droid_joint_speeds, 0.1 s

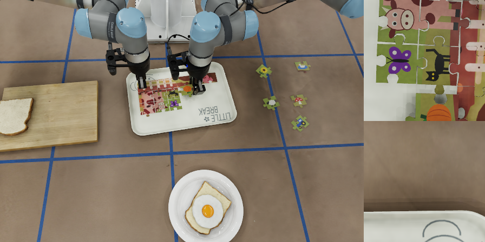R joints 20 -58 98 -88 103 160, 332 -105 17, 0 -1 -100, -99 -10 0, 0. L joints -24 -127 -93 -93 -106 6, 360 87 26, 0 0 -100, -99 -16 0, 43. Camera 852 -40 828, -41 8 -91, 8 100 5

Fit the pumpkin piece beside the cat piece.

[0.00, 0.00, 0.00, 0.00, 0.00, 0.00, 1.00, 0.00, 0.00, 0.00, 0.00, 0.00, 0.00, 0.62]
